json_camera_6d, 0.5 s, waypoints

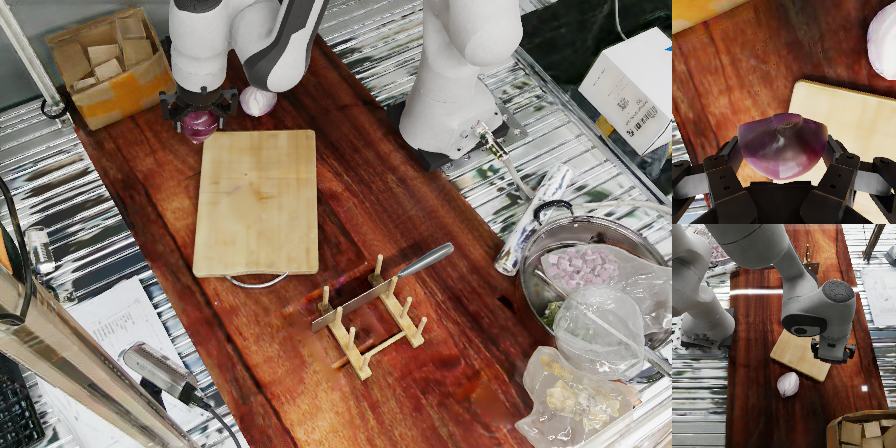R -262 -194 1094, -21 40 89, 95 -15 29, 68. Camera 1000, 2 -48 -88
{"arm": {"position": [-0.262, -0.194, 1.094], "rotation": [-0.247, -0.905, 0.346, 0.945, -0.147, 0.291], "gripper": 0.068}}

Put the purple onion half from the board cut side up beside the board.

{"arm": {"position": [-0.304, -0.234, 1.131], "rotation": [-0.229, -0.952, -0.203, 0.905, -0.285, 0.315], "gripper": 0.028}}
